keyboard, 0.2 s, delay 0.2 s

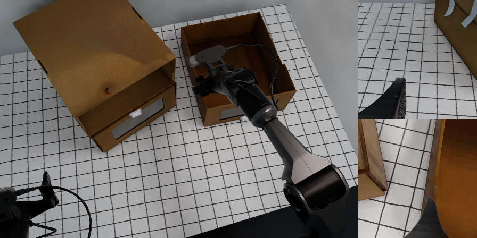R 90 791 448, -19 82 54, 93 -3 38, 58. L -342 697 133, -25 51 83, 96 2 27, 100. Camera 968, 0 92 38, 100 0 0

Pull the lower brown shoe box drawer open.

R> a18 s11 q1 L> x1
